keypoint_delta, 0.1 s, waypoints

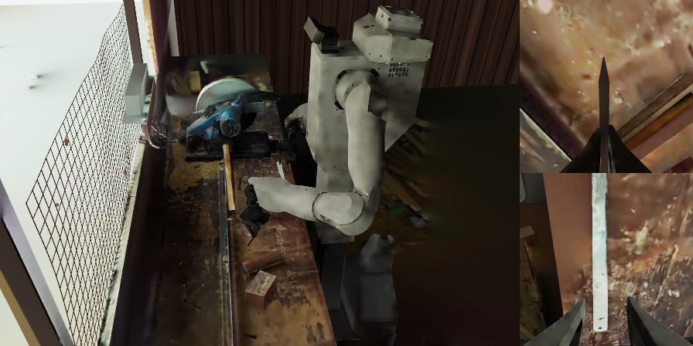R 115 1249 1918, -14 99 2, -98 -14 -11, 33. L -20 1235 1387, -2 100 -2, 92 1 -40, 6. Camera 1337, 0 56 83, 100 0 0

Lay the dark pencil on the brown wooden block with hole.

R500501500506500501497499499 L505500474497500502505500498
